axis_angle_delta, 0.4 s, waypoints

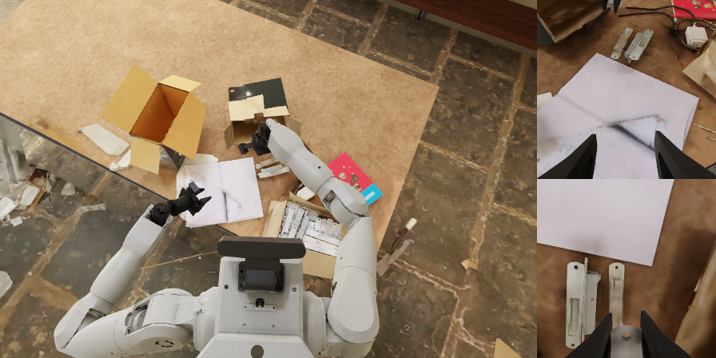R 675 50 145, -3 20 -98, 90 43 7, 22. L 445 251 206, 56 -63 -53, -74 -67 2, 45. Camera 50 -6 1447, 36 0 -93, 5 -100 1

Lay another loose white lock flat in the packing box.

right position: -14.9 -3.4 6.7; rotation: -0.04 -0.47 -0.88 2.0; gripper: 0.0
left position: 0.0 0.0 0.0; rotation: -0.19 0.98 0.11 0.1; gripper: 4.5
